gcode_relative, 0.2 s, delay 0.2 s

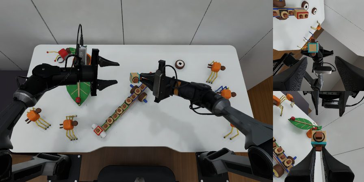R 299 -36 252, 44 85 -30, 64 -6 77, 13. L 293 67 305, 19 -92 -36, 65 -16 75, 61. Camera -1 -1 854, 38 -1 -93, -2 -100 1

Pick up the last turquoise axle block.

T1 G91 G1 X1.3 Y-1.1 Z4.4 A1.4 B0.1 C0.4 S0.2
T2 G91 G1 X0.0 Y-4.4 Z-0.3 A-0.6 B0.2 C0.0 S61.5
